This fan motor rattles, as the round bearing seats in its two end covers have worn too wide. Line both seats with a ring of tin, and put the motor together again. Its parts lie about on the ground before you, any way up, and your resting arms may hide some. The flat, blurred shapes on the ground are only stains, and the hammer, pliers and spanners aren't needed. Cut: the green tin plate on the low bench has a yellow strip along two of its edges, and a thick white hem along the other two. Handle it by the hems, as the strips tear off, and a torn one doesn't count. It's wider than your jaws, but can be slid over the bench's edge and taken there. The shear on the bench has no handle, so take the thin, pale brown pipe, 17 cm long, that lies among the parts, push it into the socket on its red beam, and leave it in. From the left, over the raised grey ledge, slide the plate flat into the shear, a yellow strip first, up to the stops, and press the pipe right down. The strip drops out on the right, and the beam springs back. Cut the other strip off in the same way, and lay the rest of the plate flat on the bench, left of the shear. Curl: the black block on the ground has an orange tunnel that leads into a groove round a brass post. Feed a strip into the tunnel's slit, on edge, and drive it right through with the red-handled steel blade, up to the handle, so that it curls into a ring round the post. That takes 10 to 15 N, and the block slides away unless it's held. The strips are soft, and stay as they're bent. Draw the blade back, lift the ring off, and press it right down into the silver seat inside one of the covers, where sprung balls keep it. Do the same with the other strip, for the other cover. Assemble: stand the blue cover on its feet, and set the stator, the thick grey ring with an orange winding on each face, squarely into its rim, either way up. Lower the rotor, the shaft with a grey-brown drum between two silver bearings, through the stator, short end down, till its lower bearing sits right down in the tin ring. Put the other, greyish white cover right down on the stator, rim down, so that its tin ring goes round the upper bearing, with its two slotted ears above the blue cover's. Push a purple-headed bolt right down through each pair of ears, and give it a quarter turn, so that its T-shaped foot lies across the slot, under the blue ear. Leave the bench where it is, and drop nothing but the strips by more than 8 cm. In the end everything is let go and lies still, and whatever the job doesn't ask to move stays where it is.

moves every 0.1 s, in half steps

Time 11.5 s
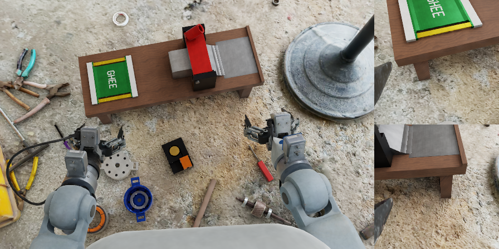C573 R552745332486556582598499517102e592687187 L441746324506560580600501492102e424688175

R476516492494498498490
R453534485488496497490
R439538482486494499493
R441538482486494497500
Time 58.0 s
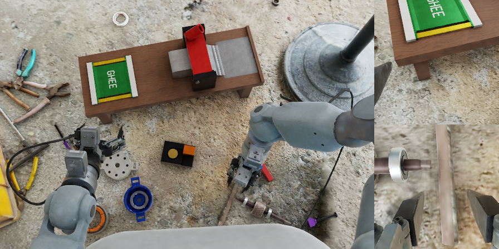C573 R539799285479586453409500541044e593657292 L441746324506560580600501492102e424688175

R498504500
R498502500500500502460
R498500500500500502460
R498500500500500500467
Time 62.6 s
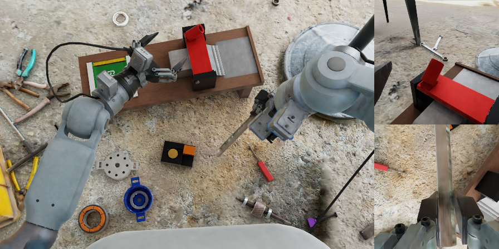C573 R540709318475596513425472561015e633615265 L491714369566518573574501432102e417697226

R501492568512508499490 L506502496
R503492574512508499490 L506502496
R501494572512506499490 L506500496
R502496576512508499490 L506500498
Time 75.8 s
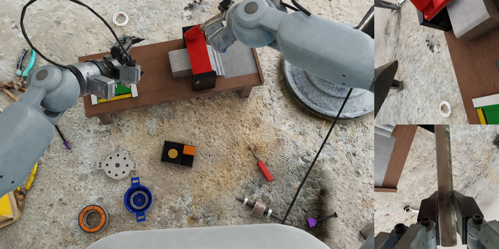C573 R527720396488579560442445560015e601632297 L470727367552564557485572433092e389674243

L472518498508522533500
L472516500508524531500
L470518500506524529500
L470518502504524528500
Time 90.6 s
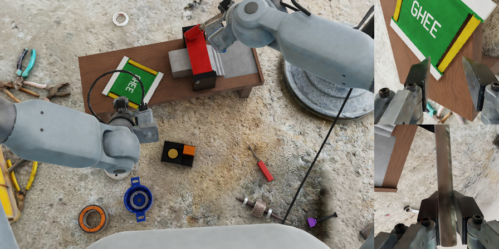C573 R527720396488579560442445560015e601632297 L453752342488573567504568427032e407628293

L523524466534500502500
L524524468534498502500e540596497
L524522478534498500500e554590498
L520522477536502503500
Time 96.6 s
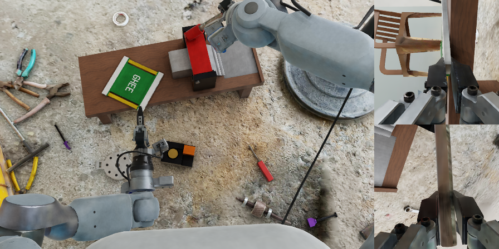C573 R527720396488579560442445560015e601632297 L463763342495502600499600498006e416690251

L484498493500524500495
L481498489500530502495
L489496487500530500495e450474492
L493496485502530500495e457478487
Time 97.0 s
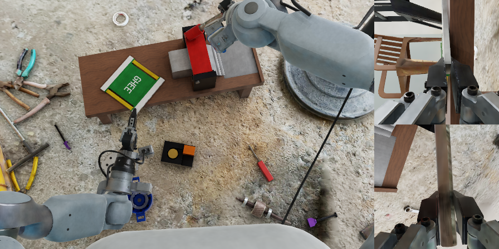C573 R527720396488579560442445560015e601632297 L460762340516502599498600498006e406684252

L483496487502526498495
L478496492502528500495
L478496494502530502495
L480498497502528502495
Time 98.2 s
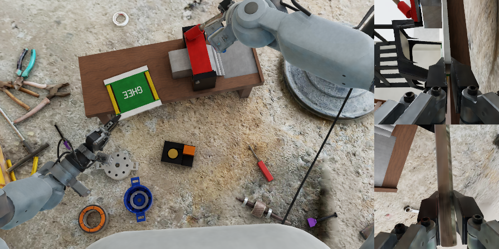C573 R527720396488579560442445560015e601632297 L450763336567501574498600499006e398676254

L488500499502518502495e512512497
L488498505500508500495
L494498506
hold
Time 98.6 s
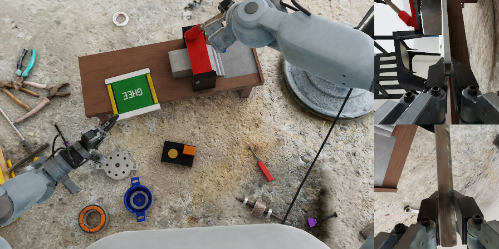C573 R527720396488579560442445560015e601632297 L448763335572502570498600499006e399677254

hold
hold
L500500502502498500521
L500500502502498500521
L502498500500500500517
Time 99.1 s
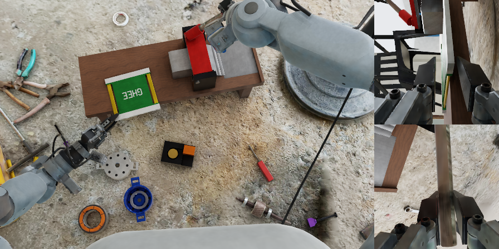C573 R527720396488579560442445560015e601632297 L448762336571501570498600500023e399678254

L502500500500500500505
hold
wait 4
L508500503500484500500
L516500507500466500500
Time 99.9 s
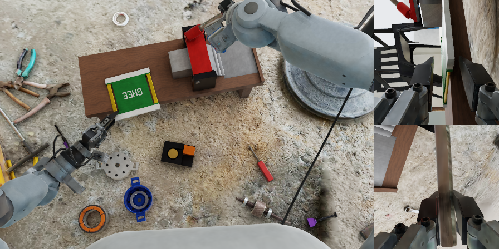C573 R527720396488579560442445560015e601632297 L448763338564502576496600501025e398677253

L530500498498462496500
L534498496498462494500
L530498500498462496500
L530498502498462496500e513528461
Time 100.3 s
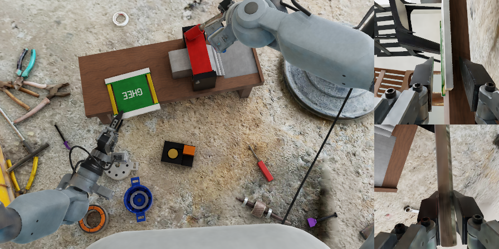C573 R527720396488579560442445560015e601632297 L452763338540502592496600500025e397680247

L532498502498462496500e523536460
L526498502498462496500
L524500504500464496500
L522500504500468498500
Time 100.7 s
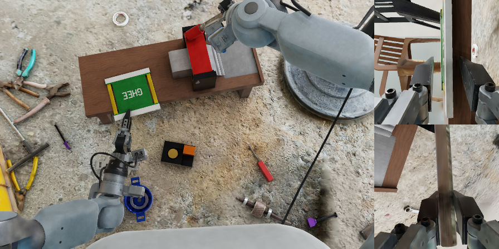C573 R527720396488579560442445560015e601632297 L457763339513501599498600499025e404687241

L516500501500476498500
L508498507500484498500
L503500512500488500500
L501500514500490500500e519514485
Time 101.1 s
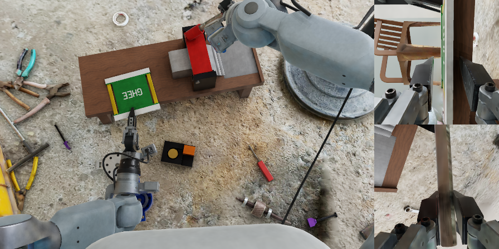C573 R527720396488579560442445560015e601632297 L459763341502501600498600499025e410691240

L501502512500492500500e517514483
L496504506498494500500
L496502502
L500500500500500500475
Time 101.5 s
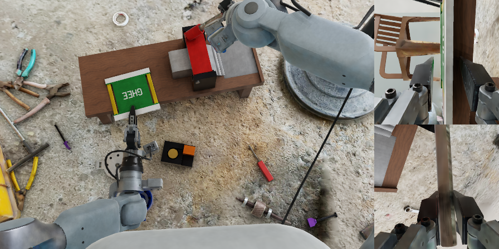C573 R527720396488579560442445560015e601632297 L458763342499501600498600499020e412692238

L500500500500500500475
L500500500500500500485
L500500500500500500495
L500500500500500500495
L500500500500500500495
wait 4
L505466516500502500495
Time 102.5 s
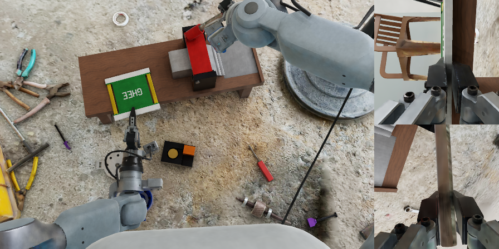C573 R527720396488579560442445560015e601632297 L458763342499502600498600498006e411692239

L511434535500504500495
L524416562502510498495
L539416577504516496495
L545434567504514498495
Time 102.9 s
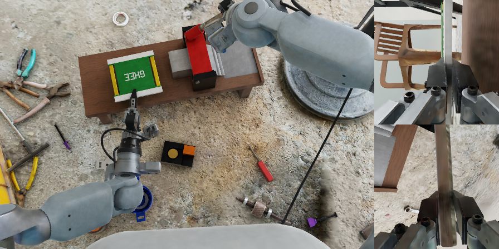C573 R527720396488579560442445560015e601632297 L461751354504503600498600497006e404686245

L546452553504510498495e504492526
L536472527504506500495e509502509
L535484517
L539494513
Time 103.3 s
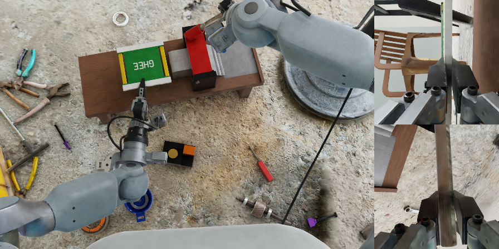C573 R527720396488579560442445560015e601632297 L469748359507503600498600497006e407686248

L543494513
L523490512
L517490509502502500495
L521490510
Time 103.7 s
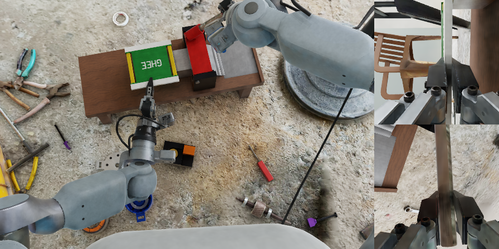C573 R527720396488579560442445560015e601632297 L473749360507503600498600497006e410688249

L525490510e516510495
L524490508e515512493
L514492507
L514492507
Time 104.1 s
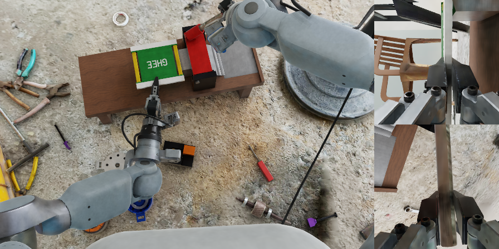C573 R527720396488579560442445560015e601632297 L477749361508503600498600497006e413690248

L518490507
L514490507
L508488507
L504488506
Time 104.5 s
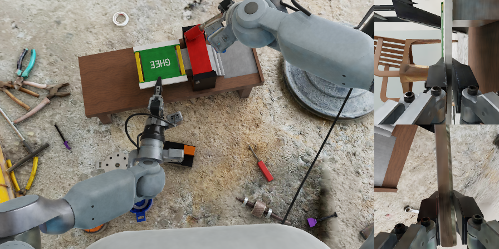C573 R527720396488579560442445560015e601632297 L479749361508503600498600497006e415690249

L504486506
L504486506
L504486506
L504486506
L504486506
L504488504
L504492502
L502494502
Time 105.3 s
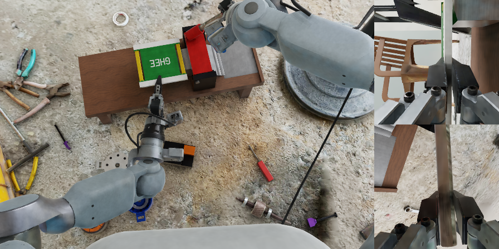C573 R527720396488579560442445560015e601632297 L479748361508502600498600498006e415690249

L502494502
L502496502
L502496500
L502496500
L502496500
L502496500
L502496500
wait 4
L506504500
L512508501
L518508501
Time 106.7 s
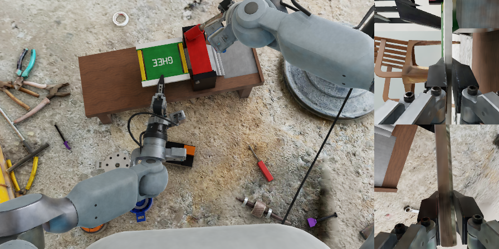C573 R527720396488579560442445560015e601632297 L481748362508502600499600498006e417691249

L520506503
L520504503
L516504503e519510493
L512506503e515510489
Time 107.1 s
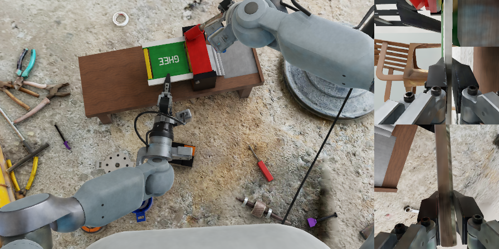C573 R527720396488579560442445560015e601632297 L486748363509501600498600499006e420692249

L508508503
L510508501
L512506501
L512506501
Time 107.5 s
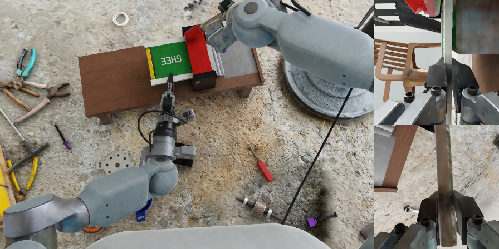C573 R527720396488579560442445560015e601632297 L488748363508502600499600499006e422693249

L506506500
L502506498
L500506498
L500504498
L500504498
L500506498e503504492
L500506498e503504492
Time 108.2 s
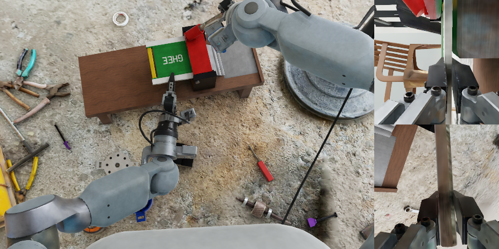C573 R527720396488579560442445560015e601632297 L488748363508501600498600499006e423694249

L498508498
L500506498
L500506498
L500504498
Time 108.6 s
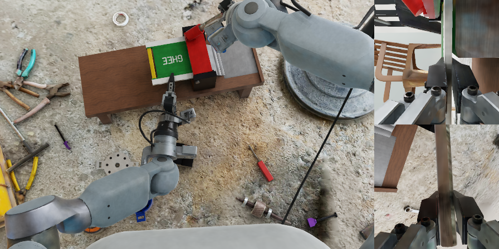C573 R527720396488579560442445560015e601632297 L488749363508502600498600498006e423694248

L500504498
L500504498
L500504498
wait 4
L514502501
L526502504
L522498504
L520496505
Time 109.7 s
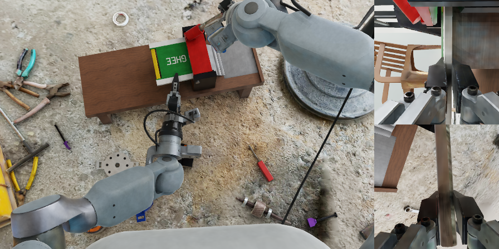C573 R527720396488579560442445560015e601632297 L492749364508502600499600498006e426695249

L520498505
L522496506e523508494
L512496505e515508489
L508500503
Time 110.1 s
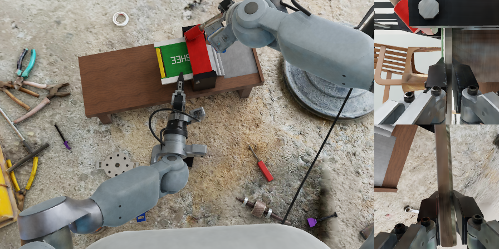C573 R527720396488579560442445560015e601632297 L495749364508502600498600498006e429696248

L510500505
L514498505
L516498505
L514496505
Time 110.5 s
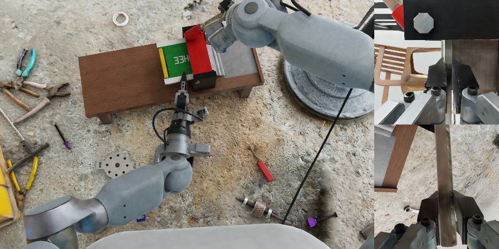C573 R527720396488579560442445560015e601632297 L497750365508503600498600498006e431696248

L506496502
L506496502e506504494
L506496502e506504494
L504496502
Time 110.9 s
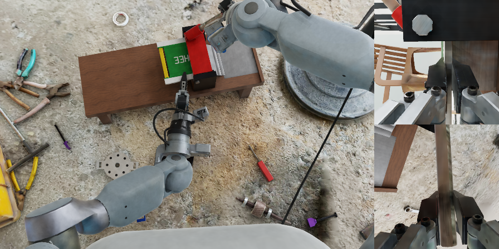C573 R527720396488579560442445560015e602632297 L497750365508502600498600498006e432697247

L506494502
L506494502
L506496502
L506496502
R506508500497500510490 L506494502
R512518503497500520490 L506494502
R518522503494500522490 L506496502
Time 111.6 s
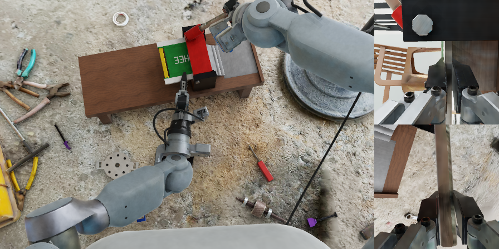C573 R528722396480578559446441560015e605634294 L497750365508502600498600498006e432697247

R518522503495500520490 L506496502
R520524503495500520490 L506494502
R520526503494500522490 L506494502
R518526501495502520490 L506496502
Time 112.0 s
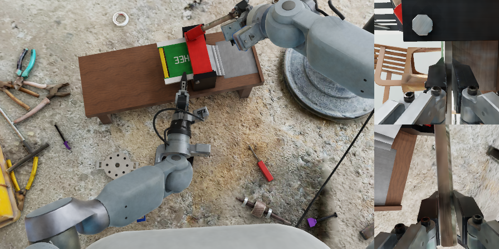C573 R531727397468576556456435562015e609638290 L497750365508502600498600498006e432697247

R516522501497502516490 L506494502
R512520501497500512490 L506494502
R508514501498500506490 L506494502
R508514501498500506490 L506494502
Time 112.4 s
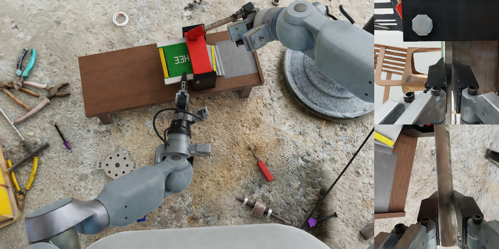C573 R533729397462574555461433563015e611640288 L497750365508502600498600498006e432697247

R510514501495500508490 L506494502
R510516499495502510490 L506494502
R510516501497502510490 L506494502
R508512501 L506494502
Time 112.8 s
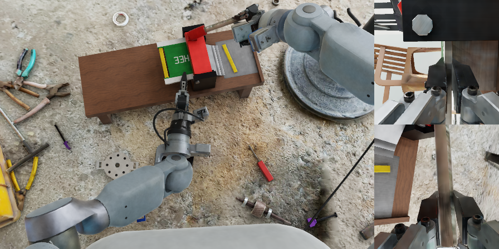C573 R534732397457572554466432564015e611642287 L497750365508502600498600498006e432697247

R506506500 L506494502
R504504500 L506494502
R504504500 L506494502
R504504500 L506494502
R504504500 L506494502
R504504498 L506494502
R504504498 L506494502
R494486498501500484490 L506494502
R486470497504500470490 L506494502
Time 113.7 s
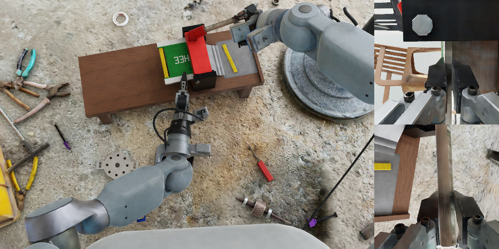C573 R534730397463575555461434564015e610641288 L497750365508502600498600498006e432697247

R476460494507498464490 L506494502
R474460494507498464490 L506494502
R472460494507498464490 L506494502
R472462494506500466490 L506496502
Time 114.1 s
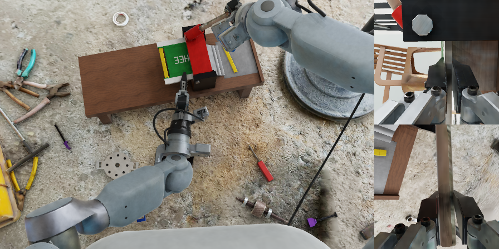C573 R529722396483579559445443561015e604635294 L497750365508502600498600498006e432697247

R484478495503500480490 L506494502
R492490499 L506494502
R498496502 L506494502
R498496502 L506494502
R498496502 L506494502
L506494502
L506494502
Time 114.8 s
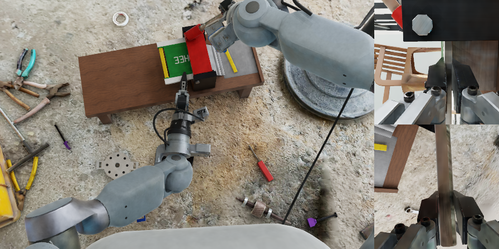C573 R527720396487579560442445560015e602632297 L497750365508502600498600498006e432697247

L506494502
L506494502
L484494499
L462494493
L447496490
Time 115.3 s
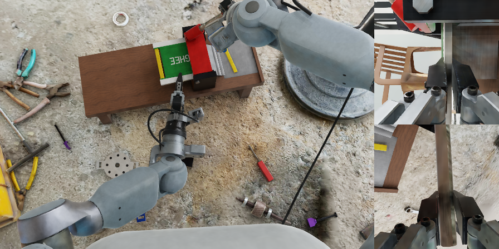C573 R527720396487579560442446560015e601632297 L493750364509502600498600498006e428696246

L446494492
L448494492
L446494492e466498469
L441492482502504498495e455494461
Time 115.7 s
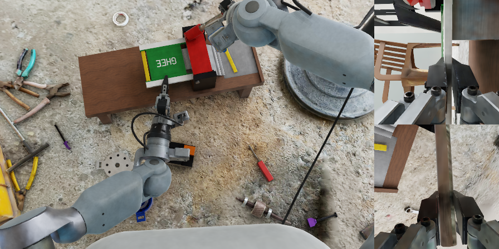C573 R527720396487579560442446560015e601632297 L483750361510502599498600498006e419695242

L434492471502506498495
L449494480
L460490477502506500495
L454486467502510498495
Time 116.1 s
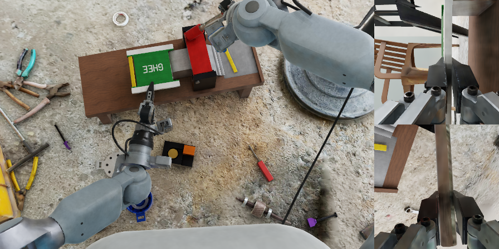C573 R527720396487579560442446560015e601632297 L472749356514502599499600498006e409692236

L439492461502510500495
L445502460500512500495e451476462
L449506460500512500495e459478463
L442510466500508500495
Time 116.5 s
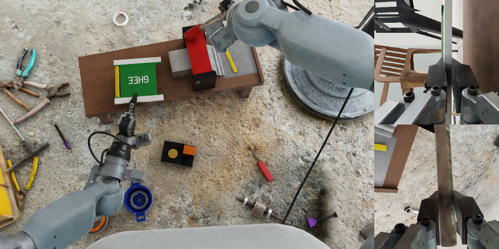C573 R527720396487579560442445560015e601632297 L461751347523502597499600498006e399687229

L442514470502508500495
L444524468502508502495
L442530466500508502495
L456534473500506502495
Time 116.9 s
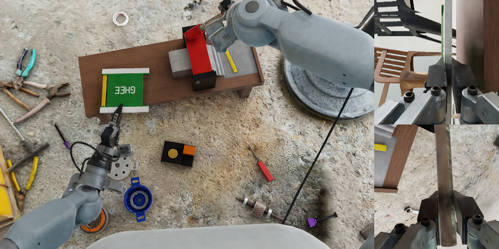C573 R527720396487579560442445560015e601632297 L450755341529501596499600499006e395684227

L471536482
L487526489500502502495
L496524494
L498524498
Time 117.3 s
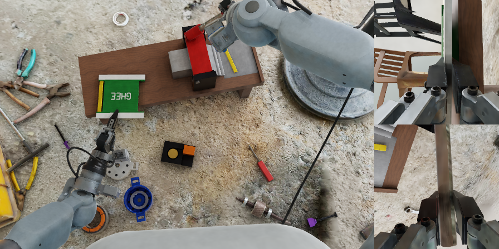C573 R527720396487579560442445560015e601632297 L448761339530501595498600499006e397685227

L500520500
L498508502
hold
L500500500500500500515
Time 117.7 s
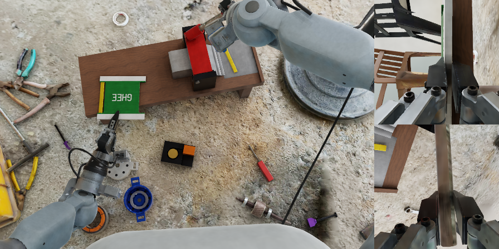C573 R527720396487579560442445560015e601632297 L448763339530501595498600499007e399687227

L500500500500500500515
L500502500500500500512
L500506498
L498508496
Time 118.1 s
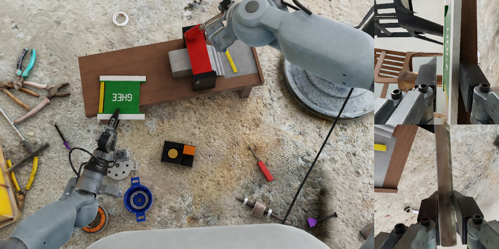C573 R527720396487579560442445560015e601632297 L448762340530500595498600500019e400687227

L496506496
L498506496
L502506496498486500500
L506506496498470500500
L516504495498464498500
L510502499498464498500
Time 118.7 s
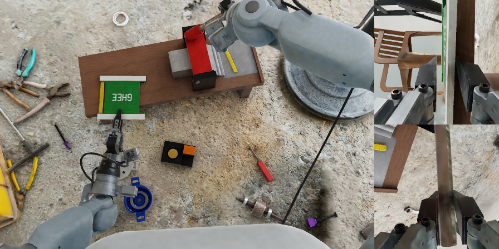C573 R527720396487579560442445560015e601632297 L449762339510501599498600499019e406691224

L506502498498464498500
L504500498500462498500
L506500498500462498500
L504504498498462500500
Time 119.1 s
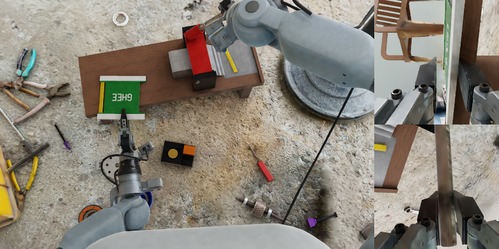C573 R527720396487579560442445560015e601632297 L452762339483500599499600499019e418698221

L496506498498478500500e553520482
L494506498498494500500e521508483
L480510495
L490506497
